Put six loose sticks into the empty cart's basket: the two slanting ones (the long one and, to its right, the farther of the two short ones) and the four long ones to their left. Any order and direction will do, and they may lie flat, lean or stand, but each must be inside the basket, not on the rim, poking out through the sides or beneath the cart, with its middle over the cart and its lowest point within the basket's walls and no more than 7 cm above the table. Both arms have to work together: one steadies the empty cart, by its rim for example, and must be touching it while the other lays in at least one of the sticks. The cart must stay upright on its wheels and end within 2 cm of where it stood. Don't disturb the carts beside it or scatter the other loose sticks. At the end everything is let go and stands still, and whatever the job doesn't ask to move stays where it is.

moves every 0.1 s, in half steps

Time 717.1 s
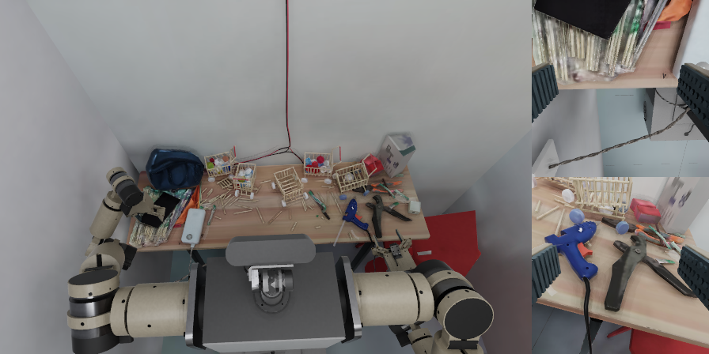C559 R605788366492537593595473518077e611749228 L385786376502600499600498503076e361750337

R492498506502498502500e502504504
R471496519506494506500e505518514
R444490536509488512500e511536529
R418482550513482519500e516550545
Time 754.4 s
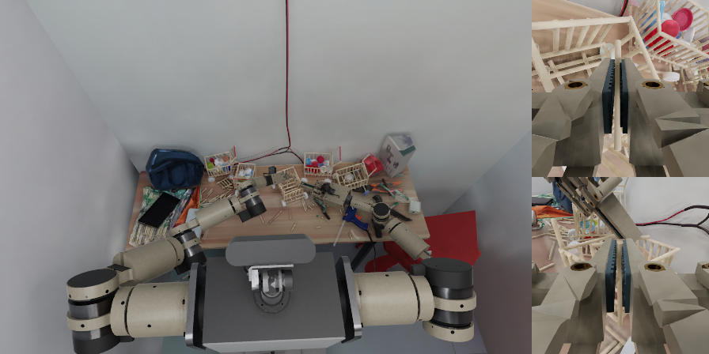C559 R530786416416524548548493587003e632769323 L516792428548570553584446495003e429742344

L500510500498498498500
L500508500
L500506500498496500500
L500506500
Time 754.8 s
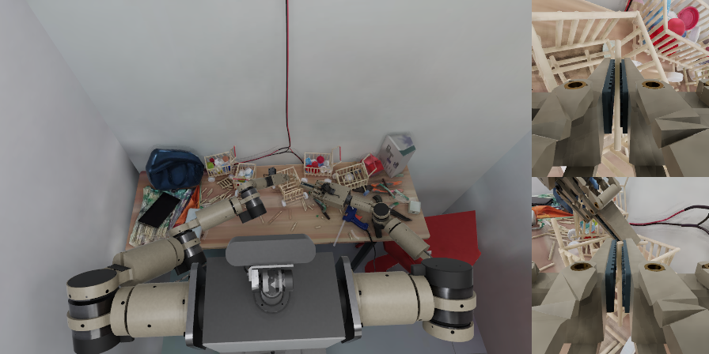C559 R530786416416524548548493587003e632769323 L516794428548570553583445497003e429742344

L500504502
L500506502500498498500
L500504500
L500504498
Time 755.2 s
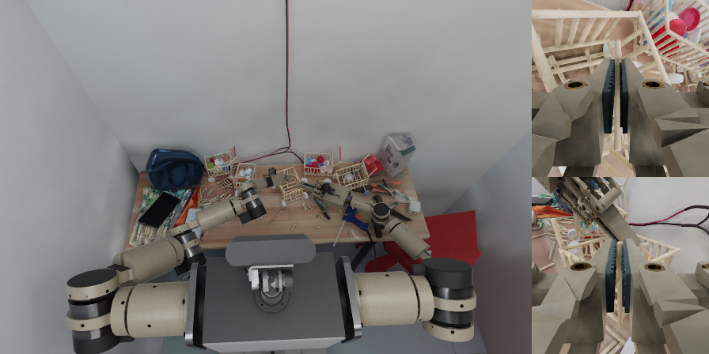C559 R530786416416524548548493587003e632769323 L516794429548569554583444498003e429742344

L500504500
L500506502
L500506500
L500504500
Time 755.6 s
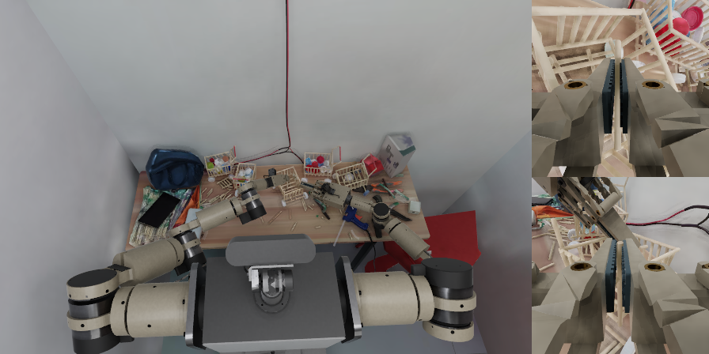C559 R530786416416524548548493587003e632769323 L516796429548570554583444498003e429742344

L500504500
L500506500
L500506500
hold
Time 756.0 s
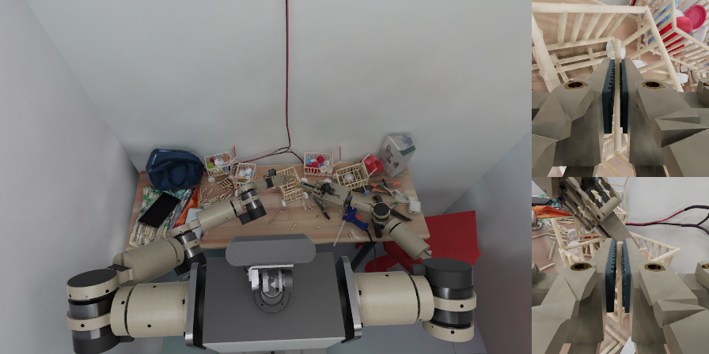C559 R530786416416524548548493587003e632769323 L516796429548569554583444498003e429742344

hold
hold
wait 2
L502502502500498500514
L502506502500498500507
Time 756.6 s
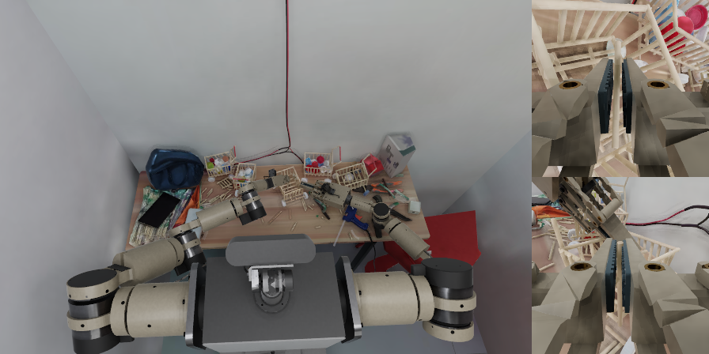C559 R530786416416524548548493587003e632769323 L517797429547570554583444499009e429742344

L498488490502504502500
L495472478502508502500
L498462466504512502500
L500454456506518504500
